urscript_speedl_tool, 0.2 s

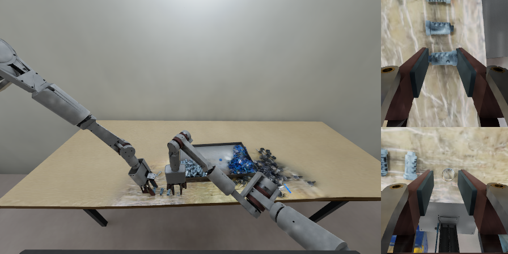R -66 649 337, -1 100 0, 100 1 8, 30. L -187 652 349, 25 97 -3, -11 0 -99, 32. Base. Head 0 36. Camera 679, 0 59 81, 100 0 0

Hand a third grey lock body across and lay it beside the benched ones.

speedl(in_tool([-0.002, 0.003, 0.044, 0.00, 0.00, 0.00]), a=5) # right
rq_move(154) # right
speedl(in_tool([-0.006, 0.001, 0.025, 0.00, 0.00, 0.00]), a=5) # left
rq_move(255) # left
set_base([0.000, 0.000, 0.00])
set_head([0.00, 0.00])
